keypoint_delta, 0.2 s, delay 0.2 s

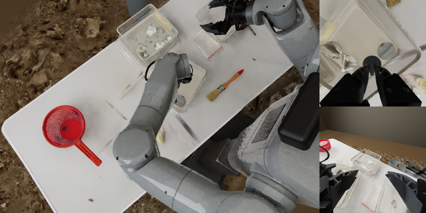R 171 821 524, -74 59 32, 36 -5 93, 79. L 35 1013 305, -2 100 0, 23 1 -97, 10. Camera 1060, 0 97 23, 100 0 0

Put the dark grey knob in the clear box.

L500509499497500510501501491
